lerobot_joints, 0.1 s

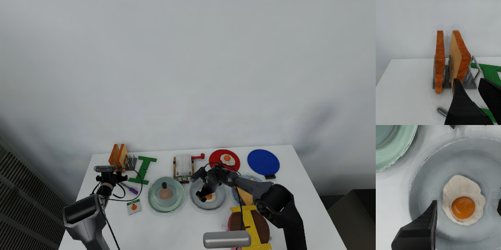R joints 36 120 -83 1 47 -6, 351 -37 31, 12 10 -99, 67 -74 0, 90. L joints 25 113 -47 38 -46 -19, 466 409 98, 93 -4 -37, -5 -100 -1, 31. Camera -101 59 959, 70 -2 -71, -5 -100 -2
{"right_j1.pos": 35.5, "right_j2.pos": 120.4, "right_j3.pos": -82.9, "right_j4.pos": 0.6, "right_j5.pos": 47.0, "right_j6.pos": -6.2, "right_grip.pos": 90, "left_j1.pos": 25.3, "left_j2.pos": 113.2, "left_j3.pos": -47.0, "left_j4.pos": 38.2, "left_j5.pos": -46.1, "left_j6.pos": -19.4, "left_grip.pos": 31}

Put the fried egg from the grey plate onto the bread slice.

{"right_j1.pos": 35.7, "right_j2.pos": 121.7, "right_j3.pos": -82.6, "right_j4.pos": 0.4, "right_j5.pos": 45.0, "right_j6.pos": -5.6, "right_grip.pos": 89, "left_j1.pos": 25.3, "left_j2.pos": 113.2, "left_j3.pos": -47.0, "left_j4.pos": 38.2, "left_j5.pos": -46.1, "left_j6.pos": -19.4, "left_grip.pos": 29}
